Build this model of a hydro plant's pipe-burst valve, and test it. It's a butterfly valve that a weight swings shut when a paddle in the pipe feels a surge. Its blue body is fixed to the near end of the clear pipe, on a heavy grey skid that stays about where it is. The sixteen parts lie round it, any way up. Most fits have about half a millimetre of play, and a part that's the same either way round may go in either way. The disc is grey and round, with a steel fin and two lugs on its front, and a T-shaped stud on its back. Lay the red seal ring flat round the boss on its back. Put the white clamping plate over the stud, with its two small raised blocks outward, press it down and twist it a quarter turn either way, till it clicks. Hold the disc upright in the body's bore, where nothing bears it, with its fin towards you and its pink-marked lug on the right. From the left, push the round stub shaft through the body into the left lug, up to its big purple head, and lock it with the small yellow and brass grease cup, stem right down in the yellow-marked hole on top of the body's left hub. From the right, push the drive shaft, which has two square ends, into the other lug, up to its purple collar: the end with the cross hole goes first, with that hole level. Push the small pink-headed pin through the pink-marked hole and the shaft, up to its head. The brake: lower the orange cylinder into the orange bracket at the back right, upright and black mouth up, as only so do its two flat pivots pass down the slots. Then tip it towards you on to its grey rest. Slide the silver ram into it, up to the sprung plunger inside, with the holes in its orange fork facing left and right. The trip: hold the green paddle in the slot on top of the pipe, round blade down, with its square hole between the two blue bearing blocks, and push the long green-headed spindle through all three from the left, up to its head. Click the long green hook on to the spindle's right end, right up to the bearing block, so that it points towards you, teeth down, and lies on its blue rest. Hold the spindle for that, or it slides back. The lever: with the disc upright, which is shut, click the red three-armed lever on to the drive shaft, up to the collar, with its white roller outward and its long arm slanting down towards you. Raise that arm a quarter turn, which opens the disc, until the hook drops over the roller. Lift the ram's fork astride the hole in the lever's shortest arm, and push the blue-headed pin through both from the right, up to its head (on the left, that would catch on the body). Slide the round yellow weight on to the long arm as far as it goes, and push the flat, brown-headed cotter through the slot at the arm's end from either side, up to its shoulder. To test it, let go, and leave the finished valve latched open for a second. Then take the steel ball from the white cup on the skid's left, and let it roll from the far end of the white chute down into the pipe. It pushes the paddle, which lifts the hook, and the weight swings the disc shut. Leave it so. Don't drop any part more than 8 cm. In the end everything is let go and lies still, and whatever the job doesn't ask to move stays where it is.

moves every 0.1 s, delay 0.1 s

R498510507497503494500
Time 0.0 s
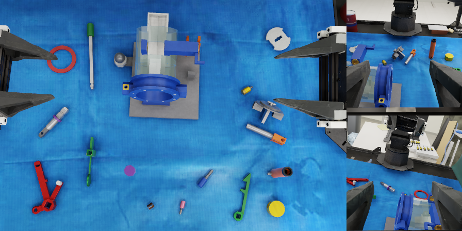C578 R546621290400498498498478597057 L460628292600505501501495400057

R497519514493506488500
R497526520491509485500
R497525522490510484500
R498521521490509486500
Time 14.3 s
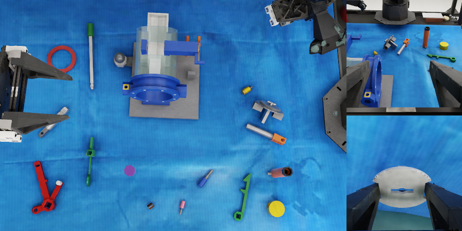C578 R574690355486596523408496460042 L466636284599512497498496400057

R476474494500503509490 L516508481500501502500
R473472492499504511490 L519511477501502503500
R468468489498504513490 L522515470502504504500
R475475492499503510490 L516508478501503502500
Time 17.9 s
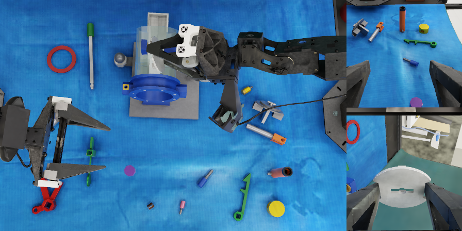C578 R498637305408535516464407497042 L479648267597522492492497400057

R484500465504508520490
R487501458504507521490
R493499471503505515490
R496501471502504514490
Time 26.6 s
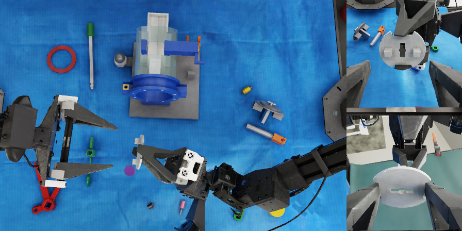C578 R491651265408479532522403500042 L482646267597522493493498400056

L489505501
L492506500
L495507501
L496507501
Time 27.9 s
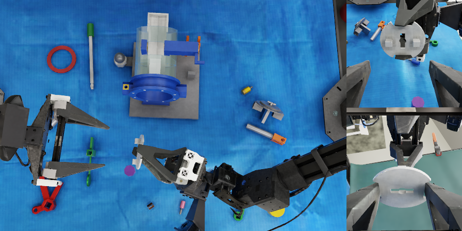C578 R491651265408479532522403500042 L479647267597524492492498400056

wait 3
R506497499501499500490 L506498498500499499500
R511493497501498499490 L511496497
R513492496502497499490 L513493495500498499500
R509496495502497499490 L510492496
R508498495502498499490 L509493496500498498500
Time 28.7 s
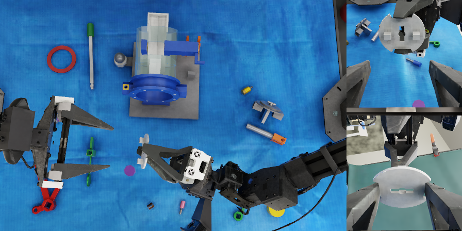C578 R493648265407479531522403500042 L481647267597524494494499400056

R508499497 L509493496
R509498496502498499490 L510492496
R509498496503498499490 L510493496500498498500
R509498496503498499490 L510493496
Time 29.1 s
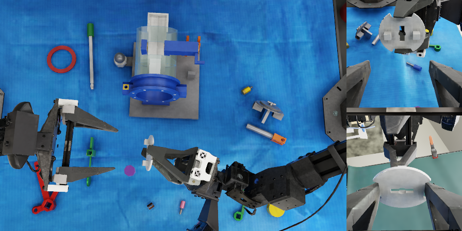C578 R495647264407479529522403500042 L483646266597524496495500400056

R508498496502498499490 L508493496
R506500497 L506493497
R504502497 L504495498
R503503498 L503495498
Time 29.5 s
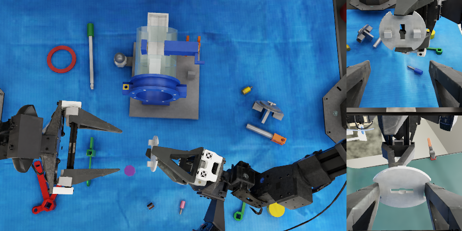C578 R497646264406478528522403500042 L485645265597523497497500400056

R502503497 L503495498
R502503498 L503494498
R502502498 L502496499
R502502498 L501498499
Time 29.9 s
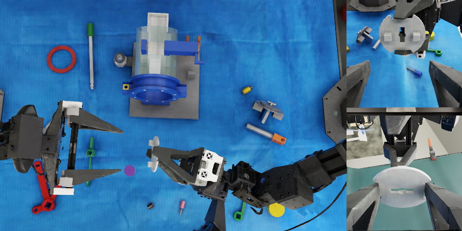C578 R498646264406479528522402499042 L485645265597522497497500400056

R501501498 L501498499
hold
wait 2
L509502500
L516503500
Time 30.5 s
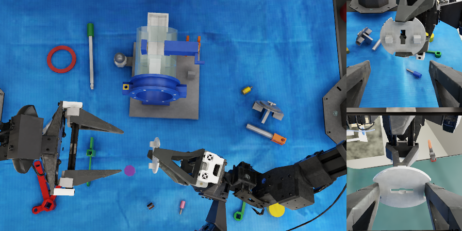C578 R498646263406479527522402499042 L486644264597522497497500400056

L519504501
L516504503
L513503503
L511502503
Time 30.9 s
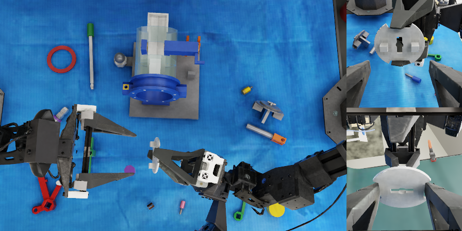C578 R498646263406479527521402498042 L492645263597522496496501400056

L510502503
L510501504
L507501504
L506501504
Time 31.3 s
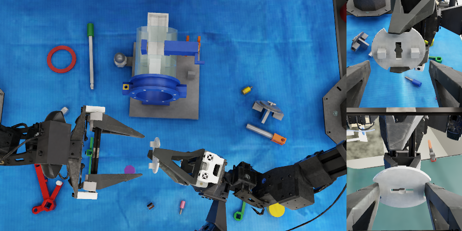C578 R498646263406479527521402498042 L495646263597522496496501400056

L507500503
L506500504
L503500504
L501500504
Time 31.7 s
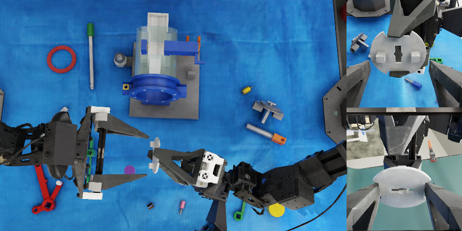C578 R498646263406479527521402498042 L496647263597522496496501400056

L501500504
L501500504499499500460
L501499504499499499460
L501499504499499500460
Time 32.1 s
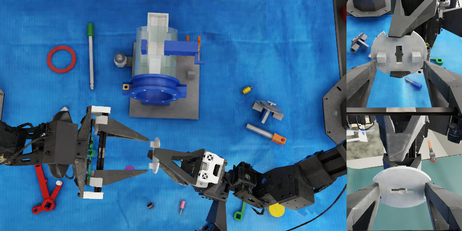C578 R498646263406479527521402498042 L497647263597522496496500400034

L500500503500499500477
L499500501500500500492
hold
hold
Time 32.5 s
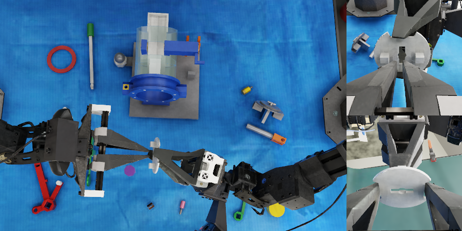C578 R498646263406479527521402498042 L497647264598522497497500400000

hold
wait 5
L500499499500500500540
L500499500500500500540
L500500500500500500540
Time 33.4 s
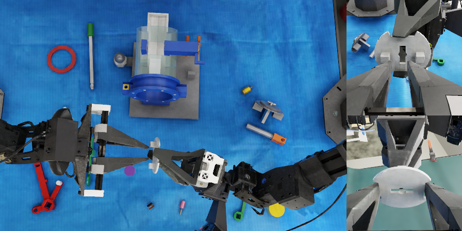C578 R498646263406479527521402498042 L497647264597522497497500400020

L500500500500500500527
L501499500500500500514
L500501500500500500505
hold
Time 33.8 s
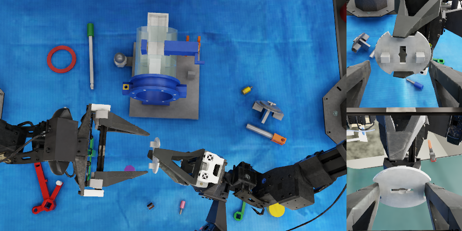C578 R498646263406479527521402498042 L497647264598522497497500400055

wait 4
L491499500
L484496500
L482496499
L487498496
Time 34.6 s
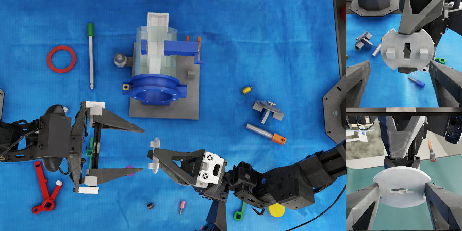C578 R498646263406479527521402498042 L494646266598522498498499400056

L489499496
L490499497
L489499497
L490499497
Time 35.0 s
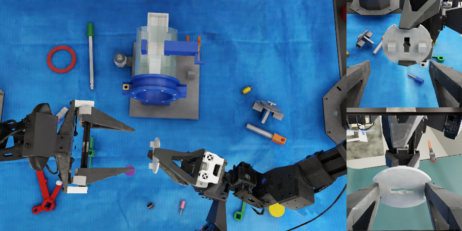C578 R498646263406479527521402498042 L490645266598521498498499400056

L490499496
L491499495
L491501496
L494501497
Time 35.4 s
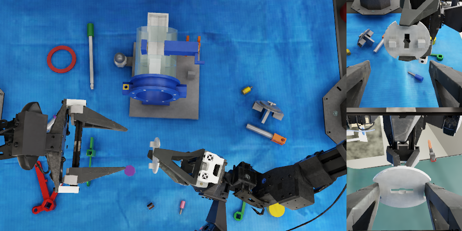C578 R498646263406479527521402498042 L487644266598521498498499400056

L497502496
L498502497
L499502496
L499502496
L499502496
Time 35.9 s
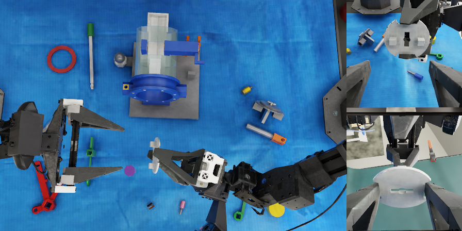C578 R498646263406479527521402498042 L486644266598521498498499400056

L499502496
L499502497
hold
hold
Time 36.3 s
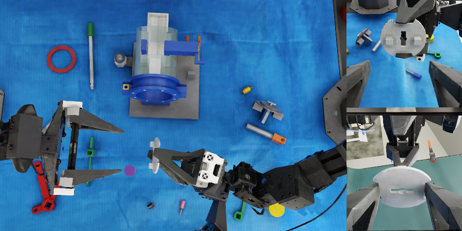C578 R498646263406479527521402498042 L486644265598521497497499400056

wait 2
R505496503499501502490 L504498503500500501500
R510493507499502504490 L505496504500501502500
R512490508498503505490 L507493505499501502500
R511489507498503505490 L508490506
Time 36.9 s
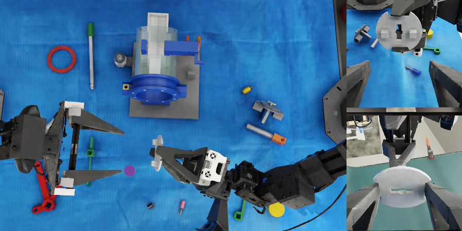C578 R499646265407477528523403498042 L486645265597524495495500400056

R509490504498501504490 L507489505498500500500
R506492502498500502490 L507488504499501500500
R504494501 L507487506499501500500
R503495500 L508487506499501500500
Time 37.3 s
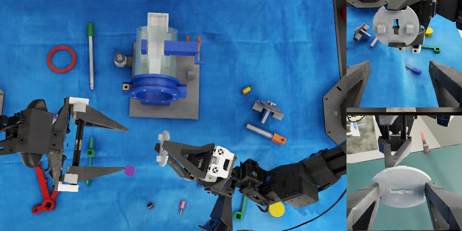C578 R501644266408475530526404499042 L488644266596527494494499400056

R502496500 L508487507498500501500
R502496499 L507487505
R502496500 L505488504
R501497499 L504490503
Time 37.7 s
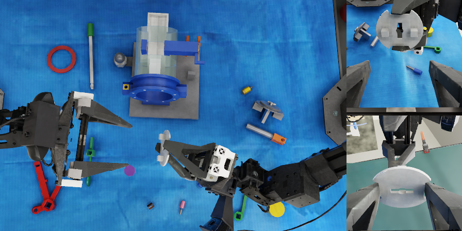C578 R502643266408474531527404499042 L489643267595529493493498400056

L504490503
L503491503
L503490503
L502493503
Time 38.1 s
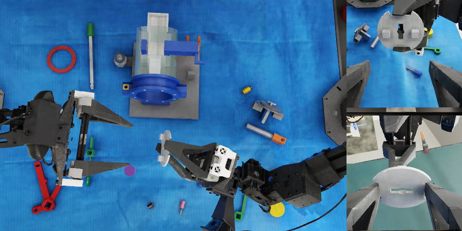C578 R502643266408474530527404500042 L490642267596529493493498400056

L502496502
L501498501
hold
hold
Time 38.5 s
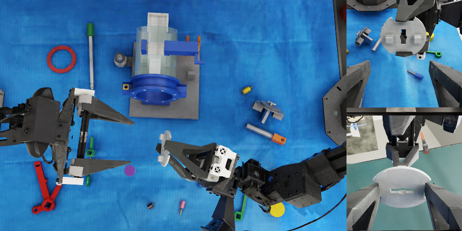C578 R502643266408474530527404500042 L490640268596528493494498400056

hold
L509502499
L515505498500501499500
L518507499
L516506500
L514505499
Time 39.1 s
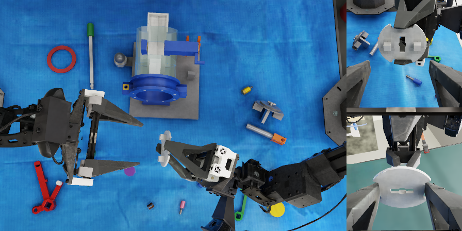C578 R502643266408474530527404500042 L495641267596527492493497400056

L511505500
L510505500
L509505500
L507504500
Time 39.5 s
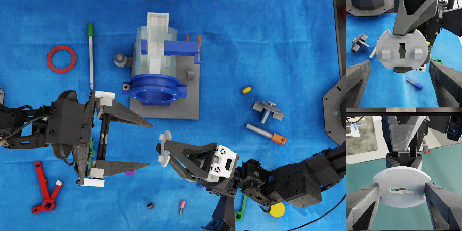C578 R502643266408475530527404500042 L498642267596527492493497400056

L507503500
L507504500
L505504501
L503503501
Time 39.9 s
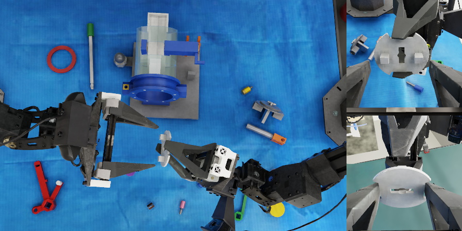C578 R502643266408475530527404500042 L500643267596527492493498400056

L501503502
L501502501
L501502501500499500460
L501502501500499500460
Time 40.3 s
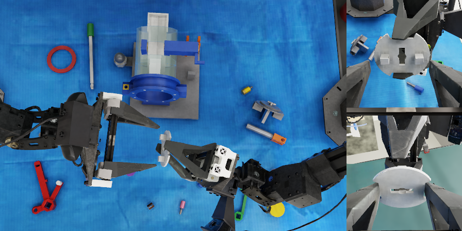C578 R502643266408475530527404500042 L501643267596527492493498400049

L501502501500499500460
L500502500500500500477
L500500500500500500492
hold
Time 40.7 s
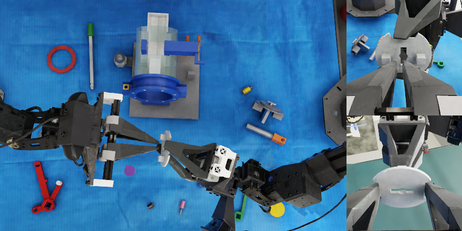C578 R502643266408475530527404500042 L501643267596527493493498400000

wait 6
L500500499500500500540
L500500499500500500540
L500500500500500500540
L500499500500500500527
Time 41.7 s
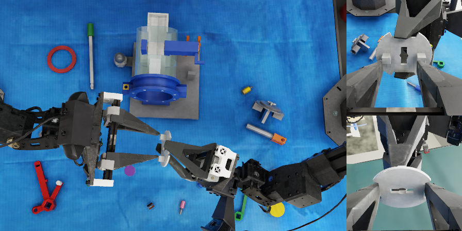C578 R502643266408475530527404500042 L501643267596527493494497400036

L500500500500500500514
L500499500500500500505
hold
hold
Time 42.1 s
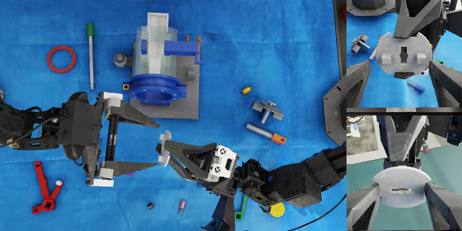C578 R502643266408475530527404500042 L501643267596527493494497400056

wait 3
L491497500
L484495501
L480497501
L485501499
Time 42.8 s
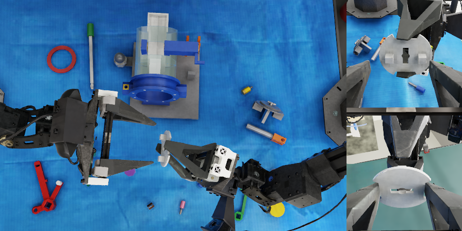C578 R502643266408475530527404500042 L499641268596526494494497400056

L487503499
L488503499
L487504499
L488504500
